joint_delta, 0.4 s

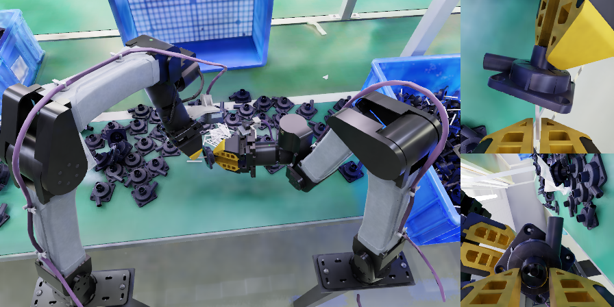R joints 31 110 30 73 -54 94, 258 -1 132, 9 99 -7, -18 -5 -98, 17. L joints -34 115 101 -85 26 24, 251 57 153, -35 -29 -89, -74 -50 46, 1. Camera -126 -2 719, 55 -4 -84, -7 -100 0

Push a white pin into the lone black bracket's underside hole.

R499502501496498498483 L512463437564532522499
